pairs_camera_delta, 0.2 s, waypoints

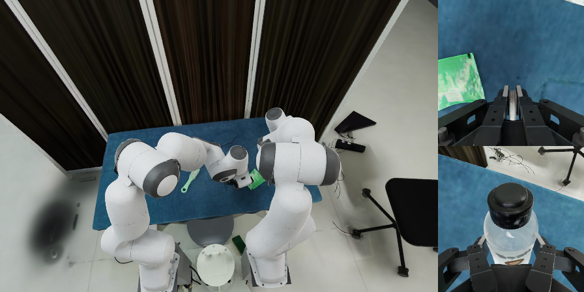R 350 -8 1306, 36 39 85, 45 72 -53, 54. L 92 191 1269, 4 50 86, -92 36 -17, 8. Camera 1235, -2 -54 -84

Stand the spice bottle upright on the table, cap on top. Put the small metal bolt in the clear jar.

R: position x=-8 y=+7 z=+18 rotation rx=+7.2 ry=+2.5 rz=-10.7 grip=-40 | L: position x=-23 y=-9 z=+6 rotation rx=-0.4 ry=+6.6 rz=+13.0 grip=-7
